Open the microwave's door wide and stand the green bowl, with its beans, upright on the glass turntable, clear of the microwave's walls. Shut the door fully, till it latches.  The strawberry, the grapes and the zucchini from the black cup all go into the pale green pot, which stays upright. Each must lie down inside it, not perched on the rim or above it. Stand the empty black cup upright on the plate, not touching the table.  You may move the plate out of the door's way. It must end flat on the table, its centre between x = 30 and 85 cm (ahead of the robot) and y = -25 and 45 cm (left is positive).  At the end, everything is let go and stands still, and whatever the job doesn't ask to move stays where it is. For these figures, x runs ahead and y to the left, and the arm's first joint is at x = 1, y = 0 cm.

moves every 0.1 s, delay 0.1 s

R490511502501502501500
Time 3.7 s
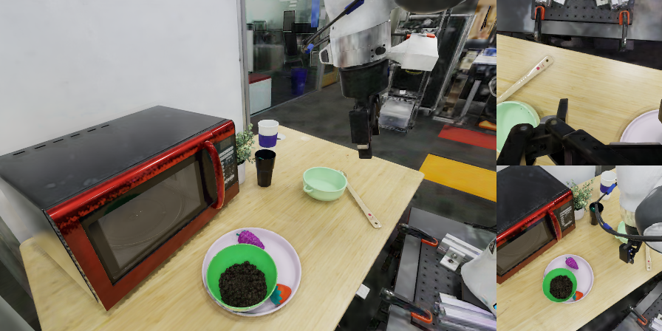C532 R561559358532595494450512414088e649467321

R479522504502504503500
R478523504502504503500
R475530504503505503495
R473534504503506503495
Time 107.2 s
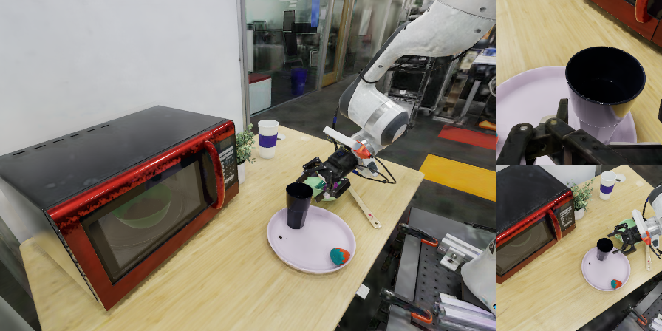C532 R541610390422551464459501591088e619474358

R505443466505490479500
R491448456507489475500
R489462453509490473500
R492474456509490473500
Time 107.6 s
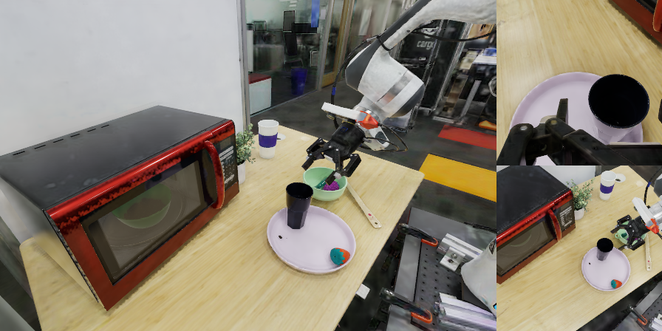C532 R541594383436564457450508586088e629468342

R502491461509491473495
R510504467509491474495
R518520473509491475492
R522529476508490475500
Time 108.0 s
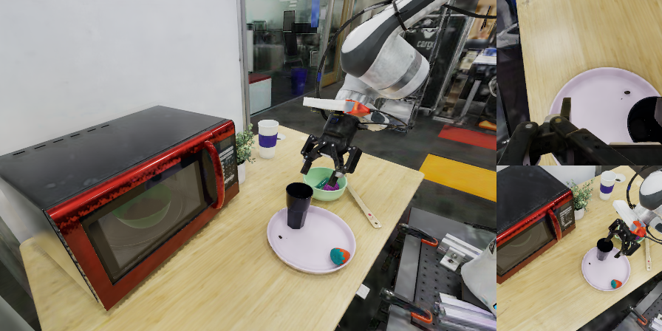C532 R540589369461580455444517581082e634466330

R518527484507493482500
R520532486506493484494
R522536487505493485494
R524539488505493485495
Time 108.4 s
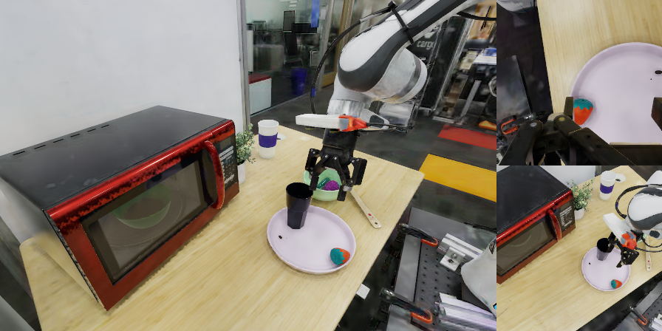C532 R546595362481588457442525578075e633467328

R518533491505494488500
R514530492504494490494
R512526493504495491494
R511523494504495492500
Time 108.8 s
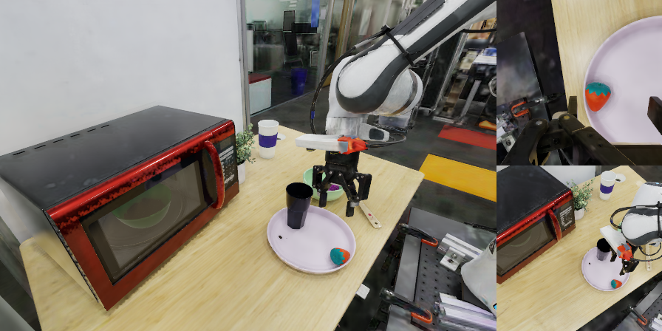C532 R552604358494591459442531576069e630467331

R509521495504495494500
R508519496504495495500
R506517498503496496500
R506515498503496496500
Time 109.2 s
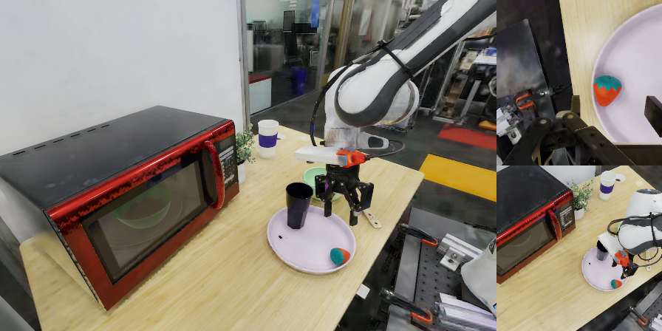C532 R555608356502592460442534574066e627467333

R505514499503496497500
R504514499503496497500
R504513498503496497500
R503511499503497498500
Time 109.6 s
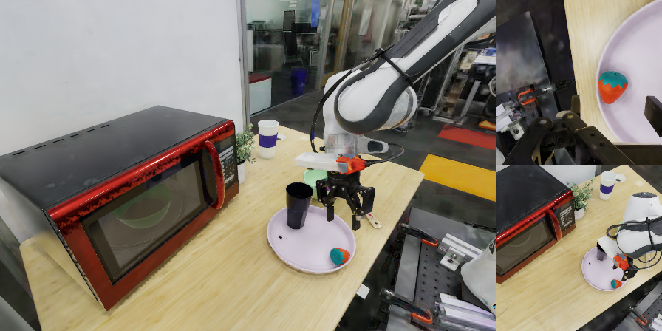C532 R557610355506592460443535574066e626468334

R501509500503497499500
R500508502503497500500
R500507502503497500500
R500506502502497500500
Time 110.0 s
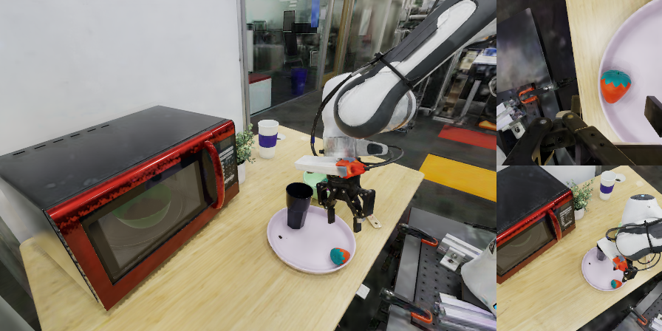C532 R558611354507592461443536574066e625468334

R499506502502497500500
R499505501
R499504501
R500502500
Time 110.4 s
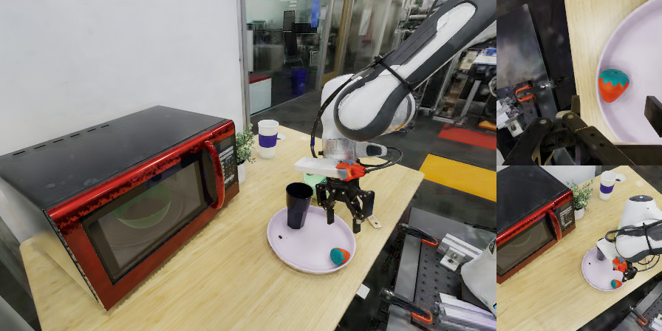C532 R558613355508592463441535573066e625468335

hold
hold
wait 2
R500510498502498498500
R500521496504495496500
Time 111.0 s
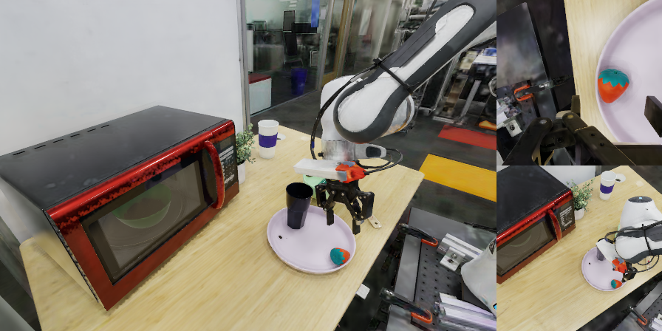C532 R558613355509593463441534573066e623468336

R500533493506493494500
R500538490505492493500
R499538490504493493500
R498528493502495495500
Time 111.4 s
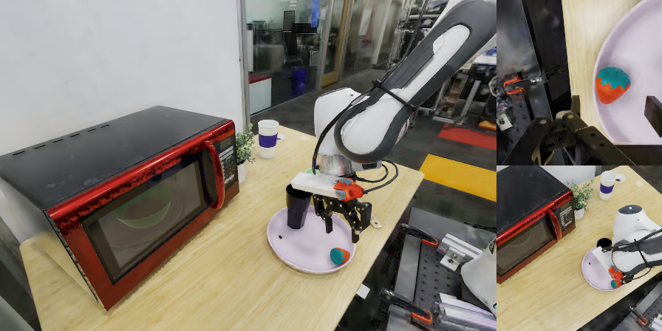C532 R558621354516594470437533570066e619470339

R497523496501498497496
R495518498
R496516499
R496514499499500499500
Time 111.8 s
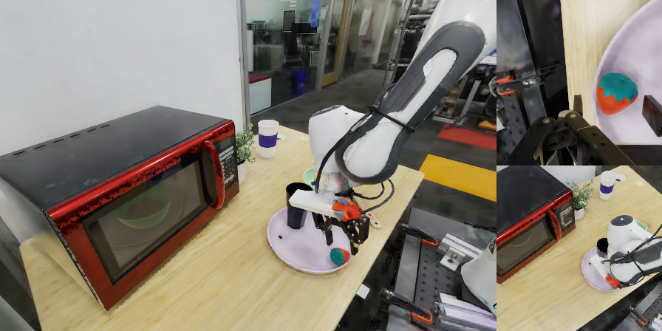C532 R559628352520594473436533569062e613472344

R496512499
R496511499
R496511500
R497511500
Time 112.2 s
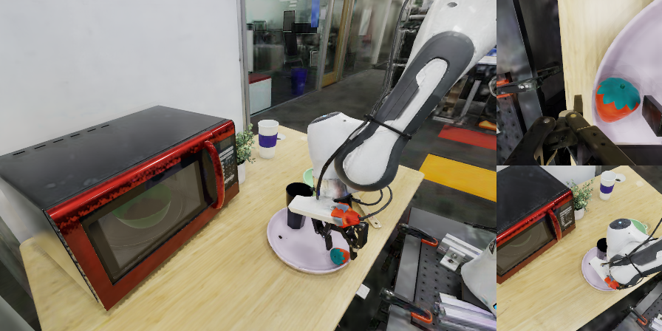C532 R559632351521594473435534568062e611474347

R497510501
R497508501500501499491
R497505502500501499491
R497503502500501499493
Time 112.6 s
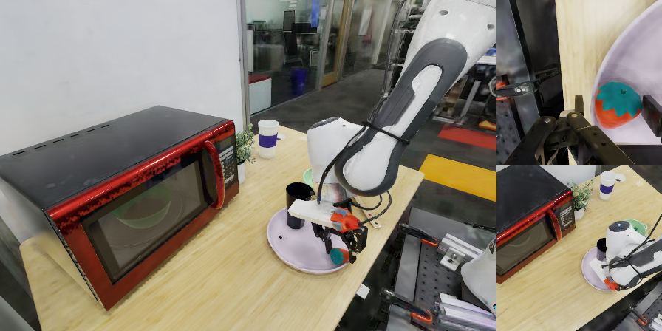C532 R559634350521594473435534568057e609475349

R497501503
R497501503
R497501503
R498501502
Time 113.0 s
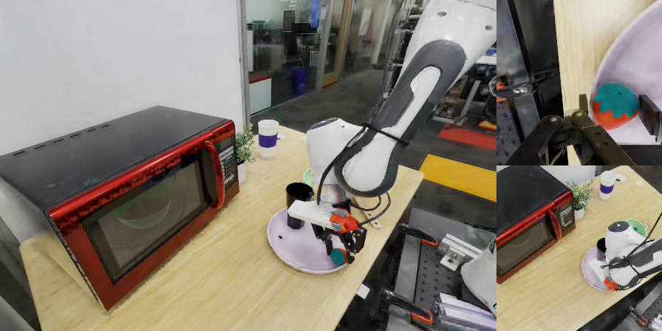C532 R559634351521594473436534569053e608475349

hold
hold
hold
R501499500500499500460
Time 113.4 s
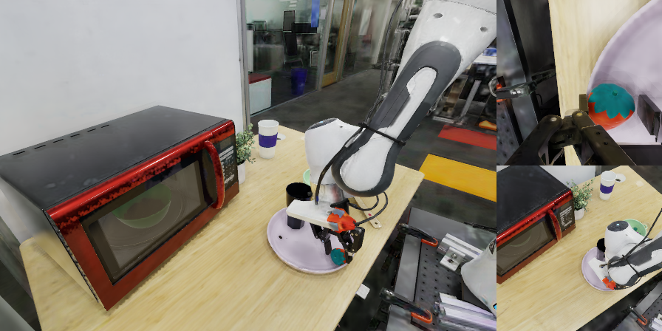C532 R558635351521594473436534569053e608475350

R501499500500499500460
R501499500500500500460
R501499500500500500460
R501499500500500500461
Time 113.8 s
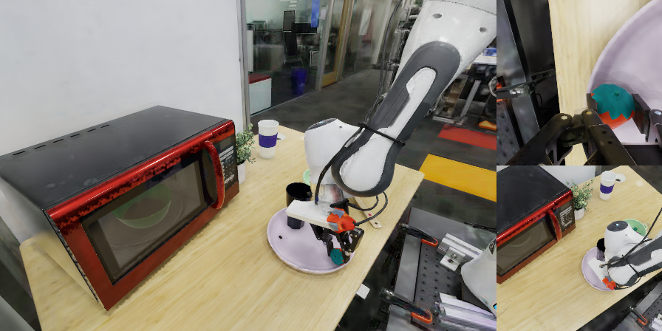C532 R558635351521594473436534569039e608476350

R501499500500500500461
R501499500500500500461
hold
R502499500
hold
R502499500
R502499500
R502499500
R502499500
R502499500
R502499500
R502499499
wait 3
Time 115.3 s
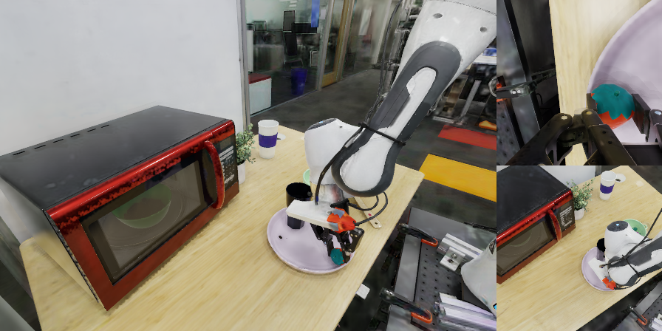C532 R558635351521594473436534569039e608475350

hold
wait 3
R499487500
R499474500
R498453500
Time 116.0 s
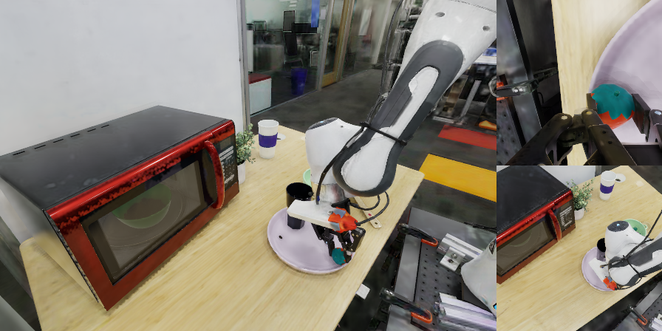C532 R559633351522594473437535569039e611474347

R497437500
R498430512501495503490
R498429523502490505490
R499446536502485507490
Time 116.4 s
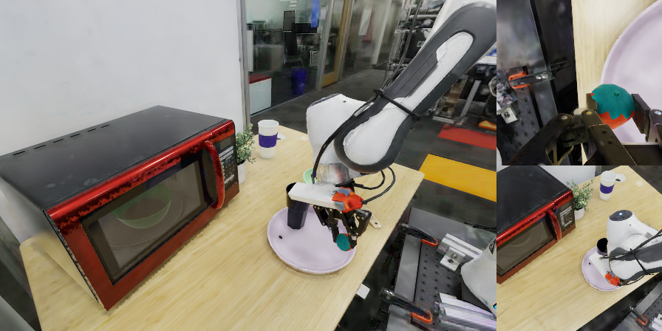C532 R559618352523594474435535568039e619470339

R499464544502482508490
R500481542501484507490
R501493546501482506490
R500500549502480505490
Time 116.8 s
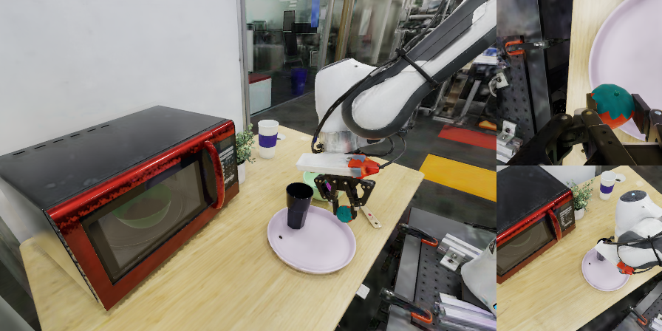C532 R560606364519596480422527557039e628467331

R497502545502482505490
R494504548503482506490
R492506552503481507490
R492508550503482506490
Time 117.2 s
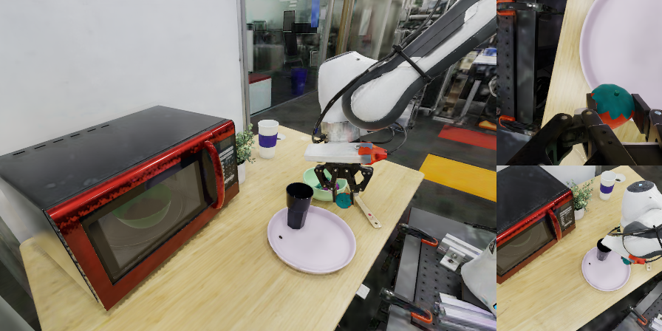C532 R562605374518597484414523545039e629467332

R492509553502482506490
R492510555502482506490
R492510557503481507490
R492511560503482506490
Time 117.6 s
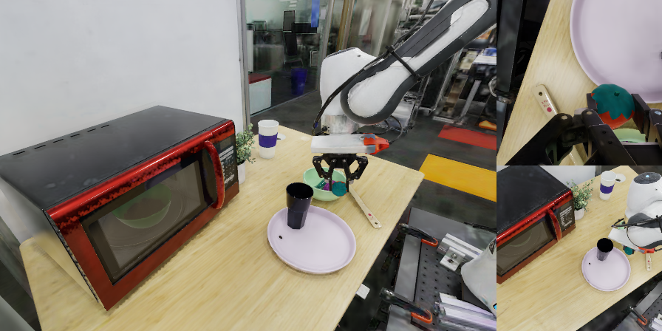C532 R563605386514598489406517531039e628467335

R493511560503482506490
R493511561503483506490
R492511548502487504490
R492511548502488504490
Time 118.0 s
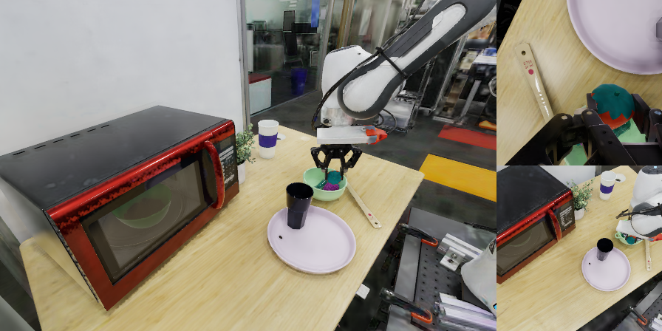C532 R563605402509599493402510515039e626468341

R492511551502487504490
R492511557503486504490
R494511548503489503490
R494513550502489503490
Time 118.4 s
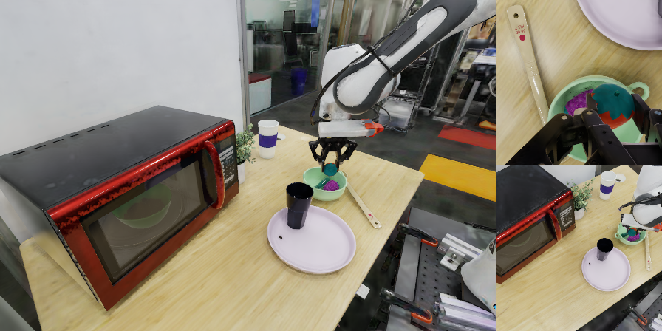C532 R563605412507600495400507506039e625469345

R494513552502488503490
R494513555503488504490
R494513549503490503490
R495513545502491502490
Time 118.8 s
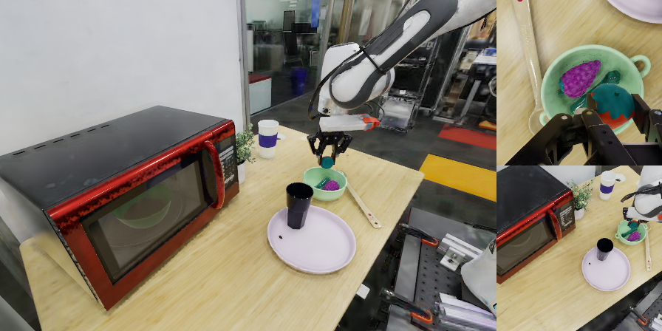C532 R563606423504600497400504497039e623471351

R494513540502492502490
R494512537502492502490
R495512534502493502490
R495512531502494502490
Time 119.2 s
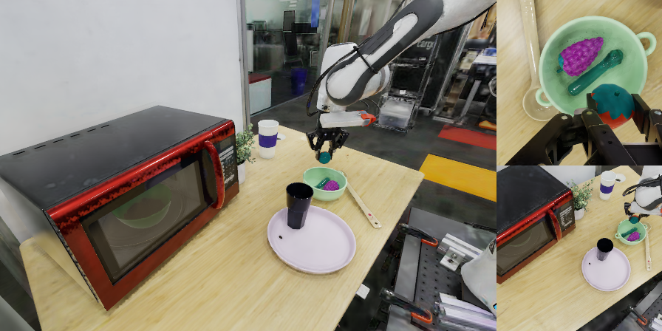C532 R564606431502600498400502491039e622472355

R495512528502495502490
R494512525502495502490
R494512524502496501490
R494512523502496501490
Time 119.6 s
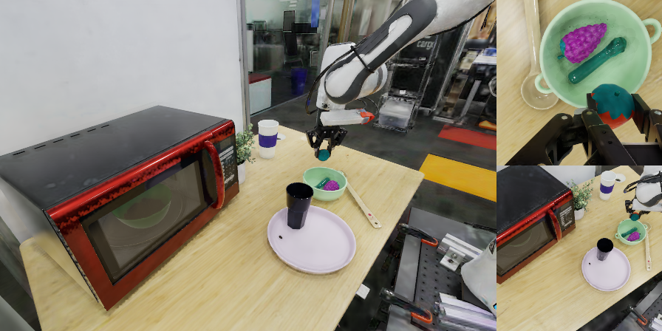C532 R564606435501600499401501487039e621473357

R495512523502496501490
R496512521502497501490
R496512518501497501490
R496512516
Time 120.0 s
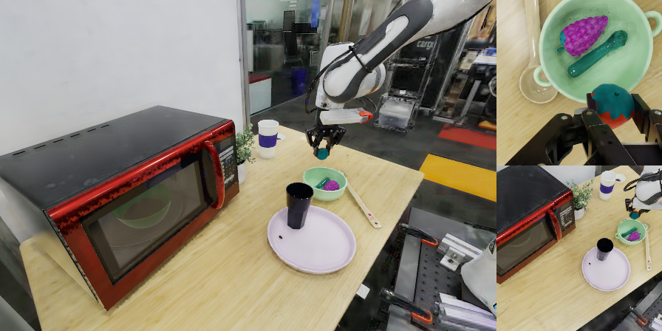C532 R563607437501600499401501485039e621474359

R495512514
R495511513
R495511513
R496510512
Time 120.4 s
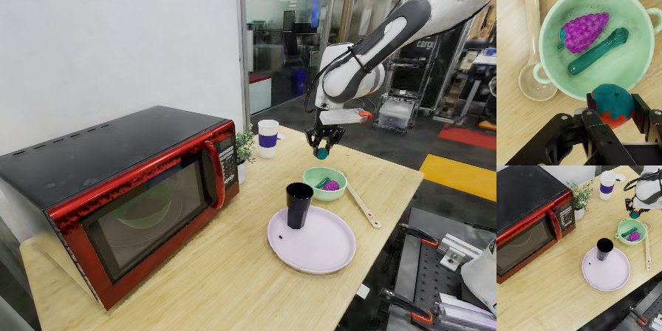C532 R563607439500600499401500484039e620475360

R497508509
R499505505
R500501502
R501498500
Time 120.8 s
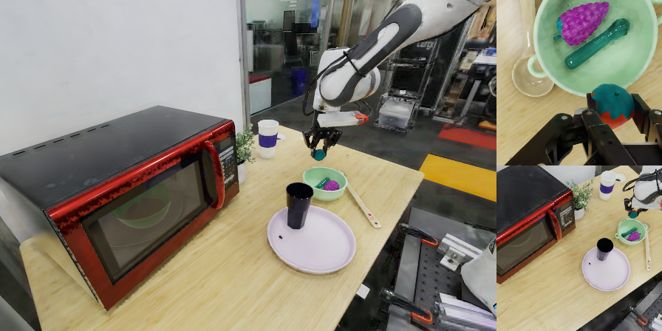C532 R562610441500600499401500483039e619476363

R501497499
R501497498
R501497497
R501497497
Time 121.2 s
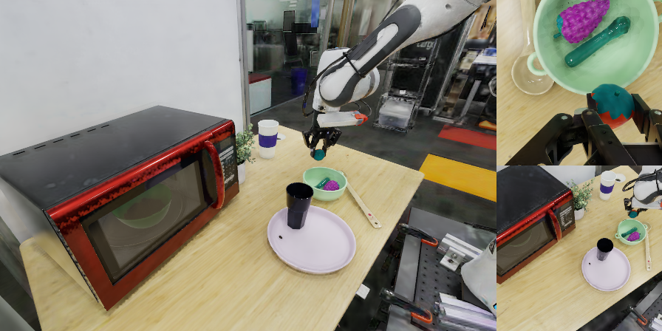C532 R562610442500600500401500483039e619477363

R501497497
R501497497
R501498497
R501498497
R502499496
R502500496
R502500496
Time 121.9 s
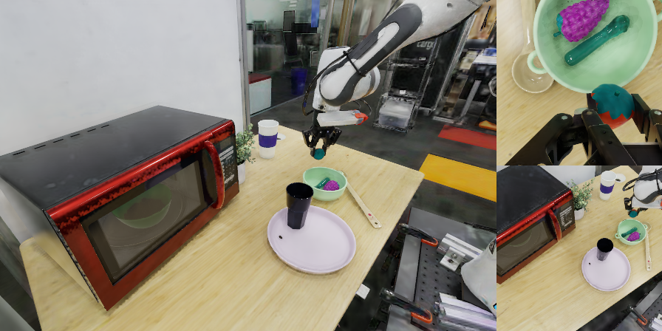C532 R562609442500600500401500483039e619476363

R501500497
hold
hold
hold
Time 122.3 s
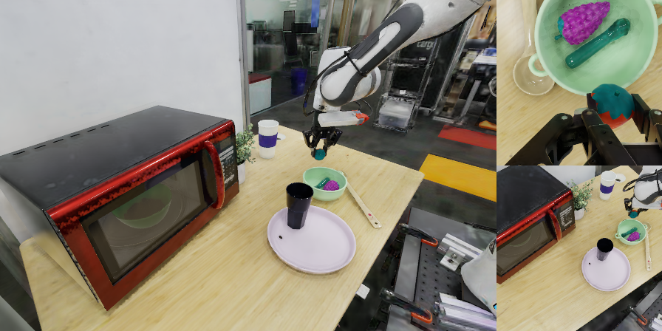C532 R562609441500600500401500483039e619476362

hold
R502513493
R504526486
R503525487
R501531490
R499532495
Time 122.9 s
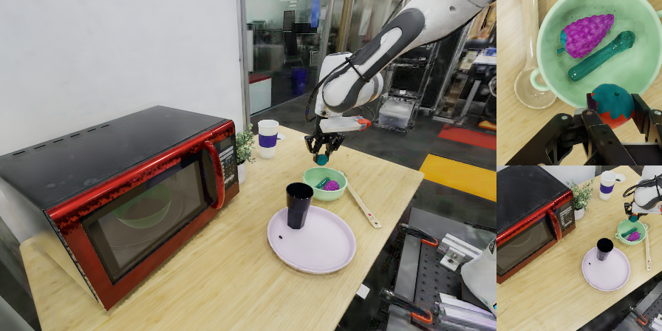C532 R564614437501600499401501483039e619476363

R497533498501501501490
R496532500
R495528501
R495524503
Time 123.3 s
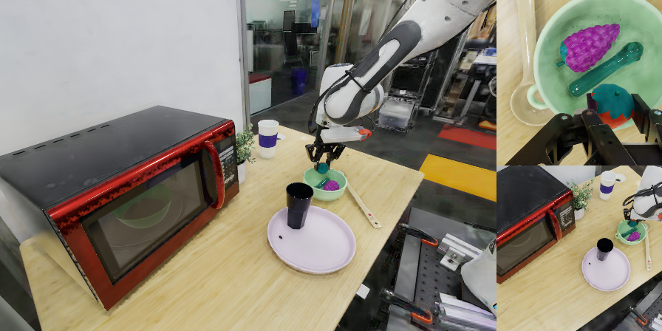C532 R565621435501600499401501484039e618478365

R495521504
R495519505
R495518506
R495518506
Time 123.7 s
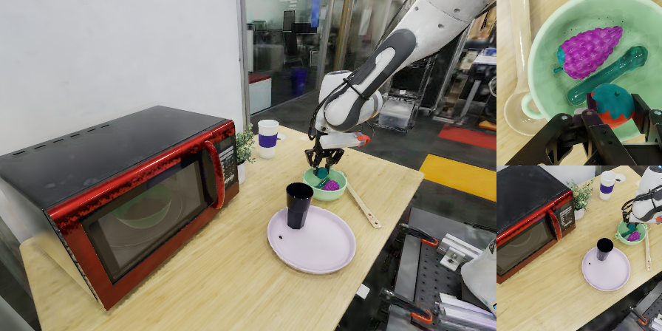C532 R565625434501600498401501484039e616479367

R495518506
R495515506
R496512507
R496510507
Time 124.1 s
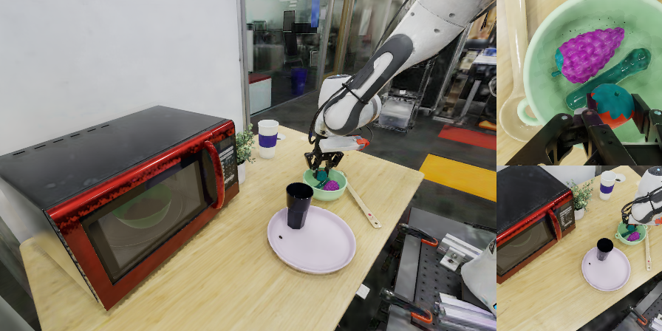C532 R565628434501600498401501484039e616480369

R496508507502500501514
R496508508502500501511
R496508507502500500511
R497508506501500500506
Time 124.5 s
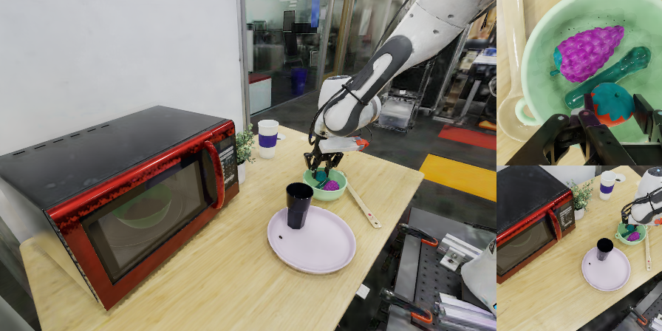C532 R565628434500600499401500484047e615481369

R497506505
R497503504
R498500504
R499499502
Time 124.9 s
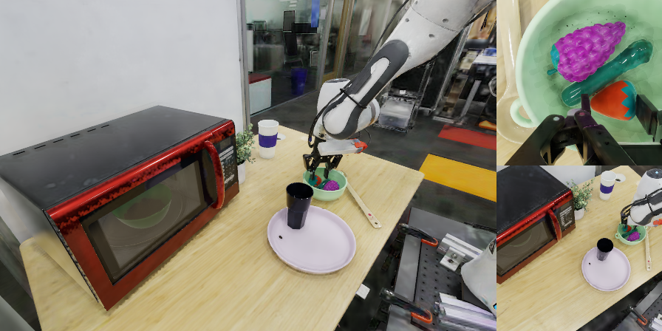C532 R564630435500600500401500484049e614482371

hold
hold
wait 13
R500484499
R500468499
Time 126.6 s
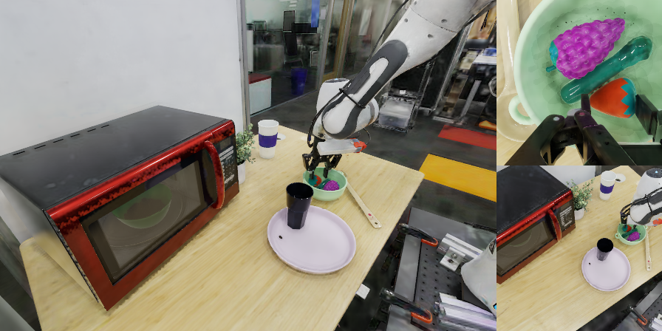C532 R564630436500600500401500484049e614482370

R500445500500500500520
R499426500500500501520
R499415499500500501536
R500412498500500502527
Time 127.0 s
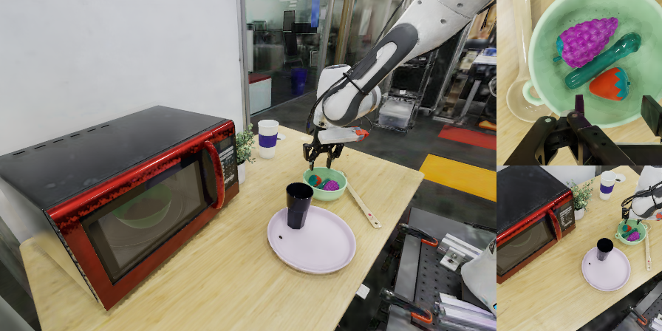C532 R564615436502600500401502484069e618477363

R501437497499500502519
R501464496499499503510
R500487497498499503500
R499500497498499503500
